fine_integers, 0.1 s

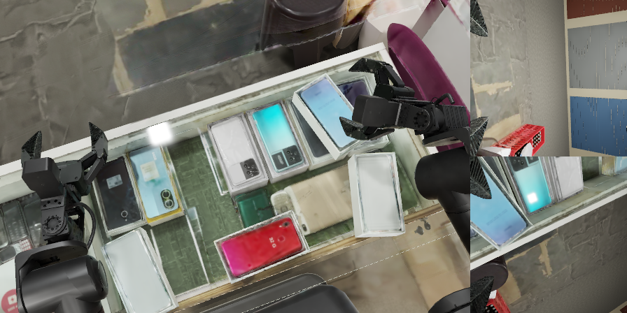R 471 -324 131, 64 28 -71, 75 -42 52, 95. L 592 225 158, 94 -15 -29, -15 -99 0, 95. Camera 164 21 1052, 26 -9 -96, -34 -94 0
47129,-32359,13136,22597,16026,11128,9460,59159,22474,15766,24467,-1905,18094,9460

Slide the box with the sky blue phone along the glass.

46769,-32701,12239,21221,18071,10043,9460,59159,22474,15766,24467,-1905,18094,9460
